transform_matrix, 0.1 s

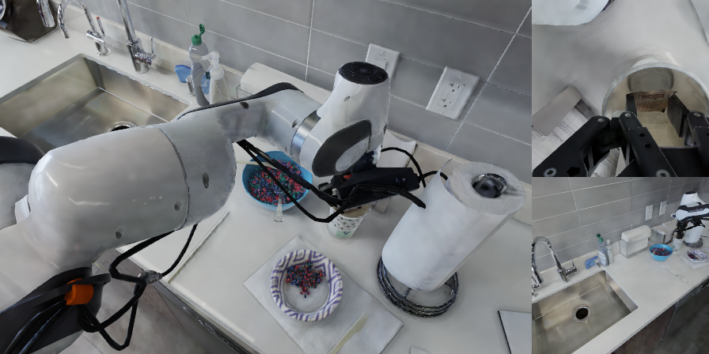R 738 -357 99, 8 -11 -99, -75 65 -13, 35. Camera 290 -451 724, 51 36 -78, 58 -81 0
matrix: -0.655 -0.752 0.079 0.738 -0.755 0.646 -0.115 -0.357 0.036 -0.135 -0.990 0.099; gripper: 0.035

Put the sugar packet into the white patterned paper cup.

matrix: -0.655 -0.752 0.075 0.737 -0.755 0.646 -0.113 -0.356 0.036 -0.131 -0.991 0.099; gripper: 0.005
